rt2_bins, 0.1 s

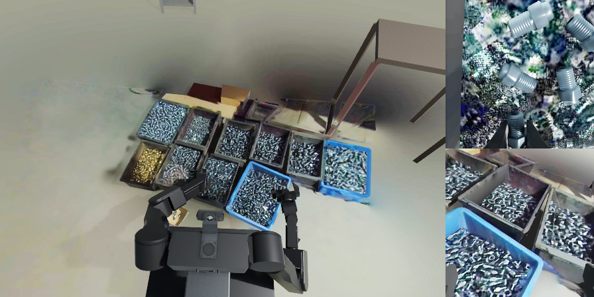R 423 -378 336, 93 -1 -36, 9 -96 27, 99. L 477 87 137, 10 -1 -99, -6 -100 1, 14. Camera -160 -41 1577, 55 1 -84, 4 -100 1

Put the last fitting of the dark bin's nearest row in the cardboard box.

0 128 128 128 128 128 128 1 122 135 142 129 130 126 255
